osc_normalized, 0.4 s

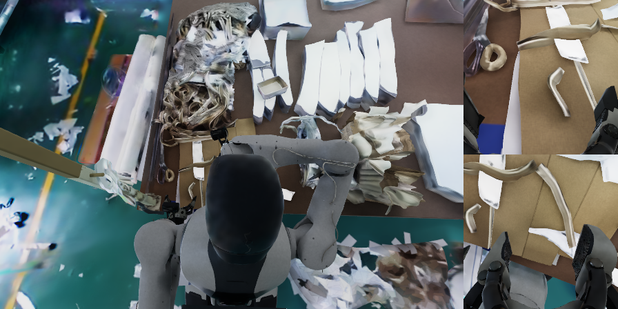R 347 50 191, 24 22 -95, 40 -91 -11, 72. L 188 257 81, 98 0 -21, 0 -100 0, 121. Camera 22 9 1166, 33 2 -94, 3 -100 -1

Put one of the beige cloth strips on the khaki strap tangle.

[-0.195, 0.260, -0.147, 0.000, 0.082, 0.067, -0.02, -0.237, 0.018, -0.019, -0.004, -0.038, 0.000, -1.00]
